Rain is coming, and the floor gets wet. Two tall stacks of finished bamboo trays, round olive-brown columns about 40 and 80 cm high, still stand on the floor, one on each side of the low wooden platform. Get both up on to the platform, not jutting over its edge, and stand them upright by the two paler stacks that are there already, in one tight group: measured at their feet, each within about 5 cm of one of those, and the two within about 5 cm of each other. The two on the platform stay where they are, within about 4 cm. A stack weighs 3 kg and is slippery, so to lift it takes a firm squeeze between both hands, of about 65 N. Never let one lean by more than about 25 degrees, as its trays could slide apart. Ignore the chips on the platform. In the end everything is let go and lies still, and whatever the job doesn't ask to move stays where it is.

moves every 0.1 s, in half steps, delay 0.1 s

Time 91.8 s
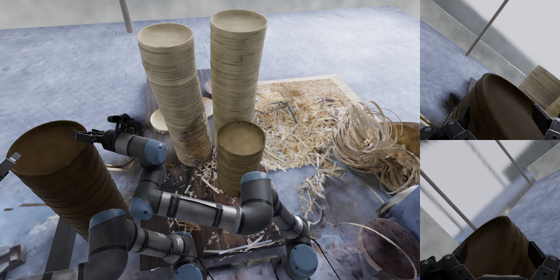C548 R385650402406505534528566570087 L345651372505515599577436506087

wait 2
R496502499 L500500502
R492502498 L500502502500498498500
R490502498 L499502504
R487504495 L503502505
R487506495 L505500507
R489506496 L505500505
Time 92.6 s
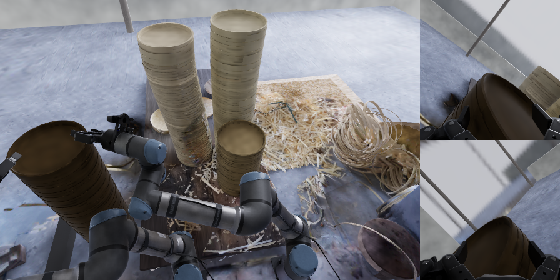C548 R385650402406504534528566570087 L345651372505515599576435506087

R489506496 L507500506
R489506496 L507500506
R491506496 L507500506
R491506496 L507498506
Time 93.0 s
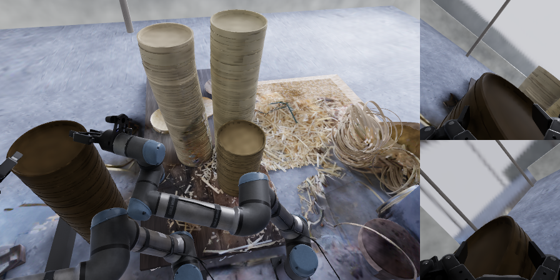C548 R384650401406504534528566570087 L345651373504515599576435506087

R491506496 L505498505
R491506496500498498500 L505498505
R491506494 L505498505
R491508494 L505500505
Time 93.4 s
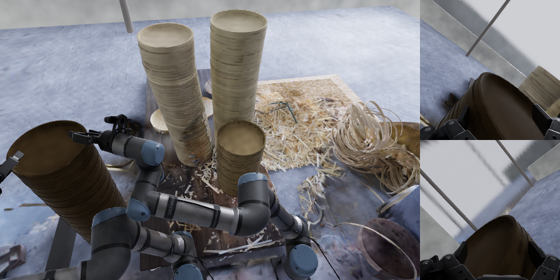C548 R383650401406504534528565570087 L346651373504515599576435506087

R491508494 L505500503
R493508494 L505500503
R493508494 L505498503
R493508494 L505498503500502502500
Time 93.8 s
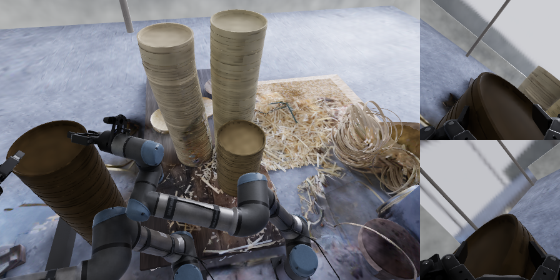C548 R383650400406505533528565570087 L346651374504515599576435506088

R493508494 L505498503
R493508494 L505498503
R493508494 L505498503
R493508494 L505498503
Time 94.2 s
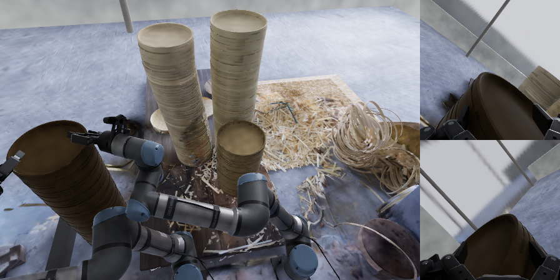C548 R383650400406505534528565570087 L346651374504515599576436506088

R493508493 L504500503
R493508493 L504500503
R493508493 L504500503
R493508494 L504500503
R493508494 L504500503
R493508494 L504500503
R493508494 L504500503
R493508494 L504500503
R493508493 L504498503
R493508493 L504498503
R493506493 L505498503
R493506493 L505498503
R493506493 L507498504
R494504491 L507498504
R494504491500496500500 L507498506
R494502489 L509496506
R494502489 L509496506
R494500489 L509496506
R496500489 L511496506
R496498489 L511496506
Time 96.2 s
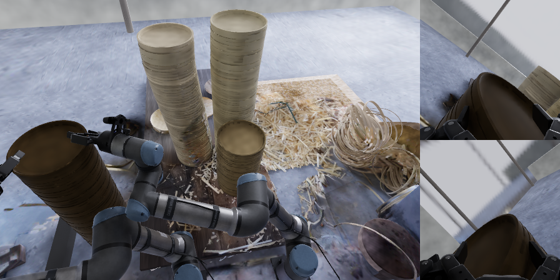C548 R383650400406505533528565570088 L346651374504514599576436506088

R496498489 L511494506
R496496489 L511492506
R496494489 L511490506
R496490489 L511486506
R496486489 L511482506
R495486487 L511482506
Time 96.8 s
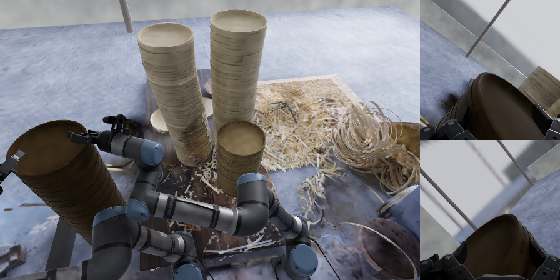C548 R383649400406505533528565570088 L347650374504514599576436506088

R495484487 L509482506
R494482489 L509480506
R494482489 L511480506
R494484489 L511482506
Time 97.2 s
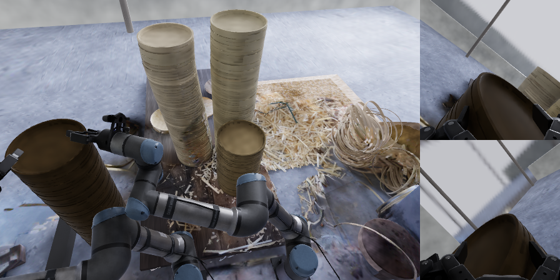C548 R383648400406505533528565570088 L346648374504514599576436506088

R494486489 L511486506
R494490489 L511488506
R494492489 L511490506
R494494489 L509492506
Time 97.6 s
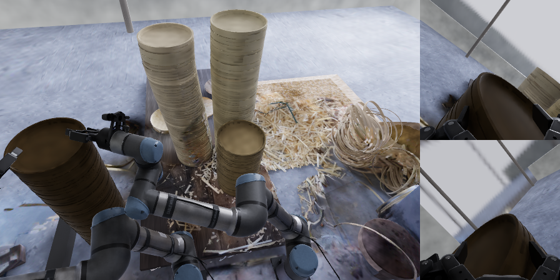C548 R383647400406505533528565570088 L347647374504514599576436506088

R494496489 L509494506
R495496487 L509494506
R495498487 L509496506
R495498487 L509496506
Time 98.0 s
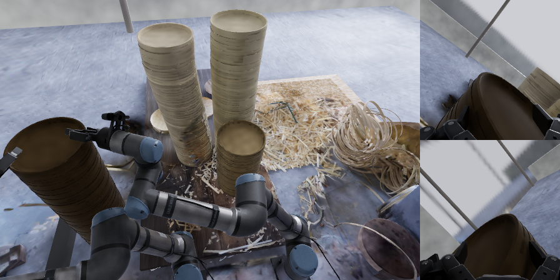C548 R383646400406505533528565570088 L347646374504514599576436506088

R494498489 L509496506
R494498489 L509496506
R494498489 L509496506
R495498487 L509496506
R495498487 L509496506
R495498487 L509496506
R495498487 L509496506
R495498487 L509496504
R495498485 L510496502
R495498483 L512496500
R496498481 L513496499
R497498477 L513496497
R499496475 L513494495
R501496474 L516494491
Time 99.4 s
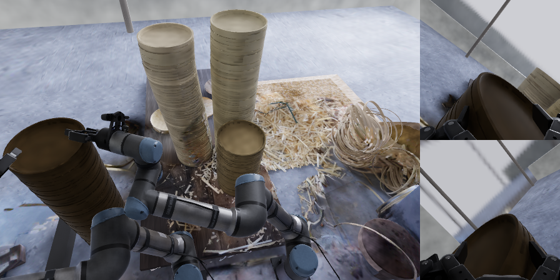C548 R382646400406505533528565570088 L346647373504514599576435506088

R502494470 L517494489
R505494468 L517494487
R505492466 L517494485
R505492464 L518494483
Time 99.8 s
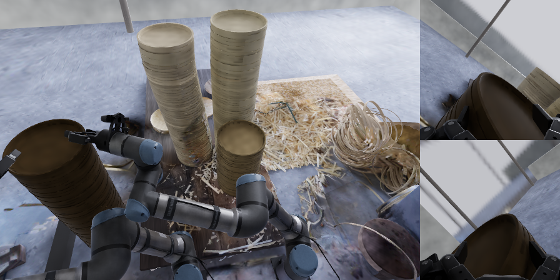C548 R383647398406505533529565570088 L347647371504514599576435506088

R504492462 L518492481
R504492462 L518492481
R504492462 L519492479
R506492462 L519494479
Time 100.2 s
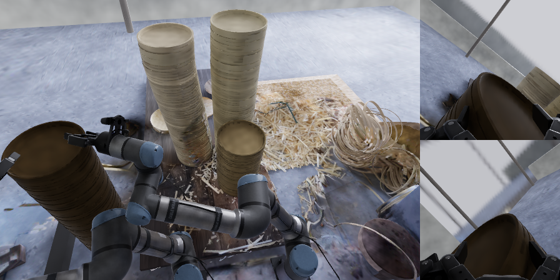C548 R384647395406505533529565571088 L347647369504514599576435506088

R506494462 L519494479
R506494462 L519494479
R506494462 L519494479
R506492462 L519494479
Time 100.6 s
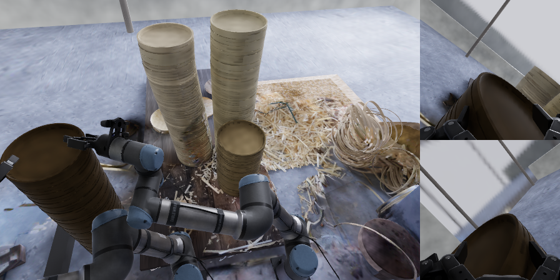C548 R384647392406505533528565571088 L348647366504514599576435506088

R506492462 L518492481
R506492462 L518492481
R506492462 L518492481
R506494462 L519494479
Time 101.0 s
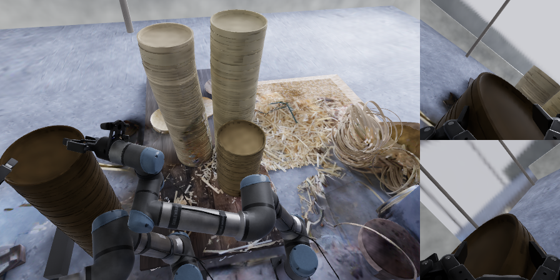C548 R385646389406505533529565571088 L349646363504514599576435506088

R506494462 L519494479
R506494462 L519494479
R506494462 L519494479
R506494462 L519494479
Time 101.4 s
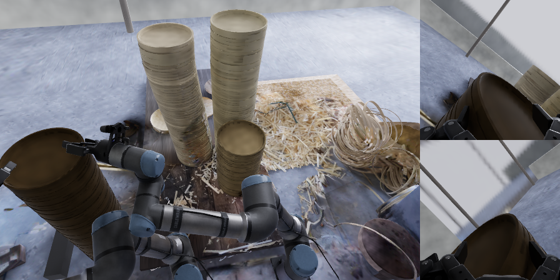C548 R386646386406505533528565571088 L350646360504514599576435506088

R506494462 L519494479
R506494462 L519494479
R506492462 L518492481
R506492462 L518492481
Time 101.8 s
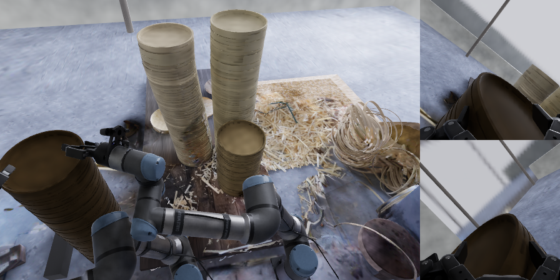C548 R387646383406505533528565571088 L351646357504514599576435506088

R505492464 L518492481
R505494468 L517494487
R504494470 L517494487
R504494472 L517494489
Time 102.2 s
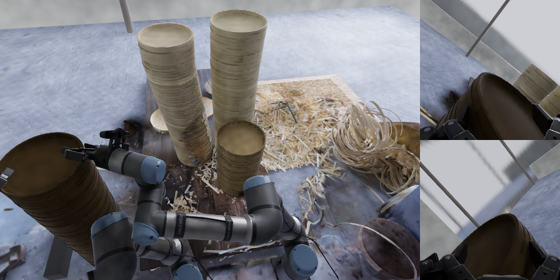C548 R388646380406505533528565571088 L352646354504514599576435506088

R504494472 L517494489
R502494472 L517494489
R501494474 L516494491
R501494474 L514494491
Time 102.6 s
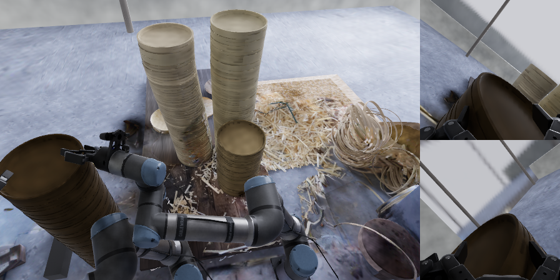C548 R388646378406505533528565571088 L352646352504514599576436506088

R501494476 L514494493
R501494478 L515494495
R502494478 L515494497
R502494480 L515494497
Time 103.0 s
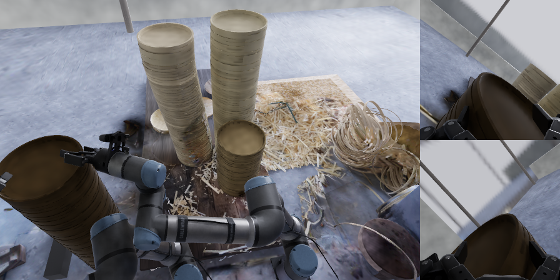C548 R388646377406505533528565571088 L352646350504514599576435506088

R502494480 L515494497
R502496480 L515494499
R500496480 L513494499
R500496480 L513494499
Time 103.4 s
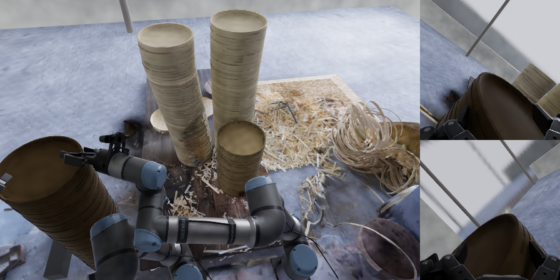C548 R389646376406505533528565571088 L353646349504514599576436506088

R500496480 L513494497
R500496482 L513494499
R500494482 L513494499
R502496482 L515494499
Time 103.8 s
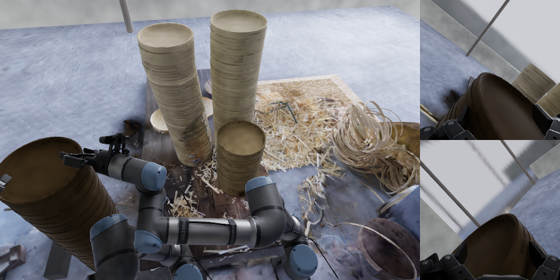C548 R389646375406505533528565571088 L353646348504514599576436506088

R502496482 L515494499
R502496482 L515494499
R501496484 L514494501
R499496485 L512494500
